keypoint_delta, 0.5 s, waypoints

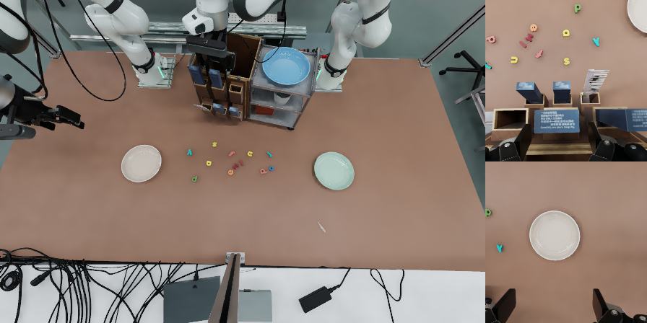R -541 529 291, 1 100 9, -100 2 -4, 89. L -94 580 546, -6 98 -19, -97 -1 23, 68. Camera 930, 1 95 32, 100 -1 0

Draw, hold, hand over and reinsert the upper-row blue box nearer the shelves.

R500500500 L499500499506501495497499497
